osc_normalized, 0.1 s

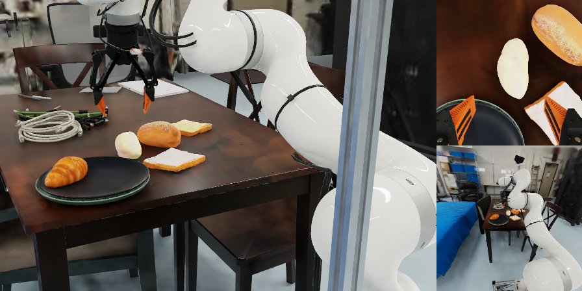R 832 108 134, 20 -4 -98, -21 -98 -1, 100. Camera -499 533 508, 84 -44 -32, -46 -89 0

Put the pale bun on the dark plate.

[0.008, -0.011, 0.002, -0.001, 0.001, 0.003, -0.43]
